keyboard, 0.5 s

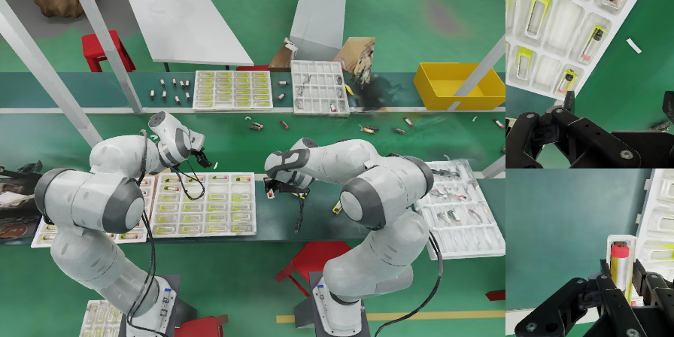R 98 1117 581, -36 93 -7, -91 -37 -18, 26. L -183 1024 690, 36 92 17, -44 0 90, 88. Camera 1203, 2 85 53, 100 -2 0

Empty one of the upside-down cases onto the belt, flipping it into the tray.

R> a38 r13 w63 k3 e4 j16 x26 L> d47 f25 w20 i6 e10 l16
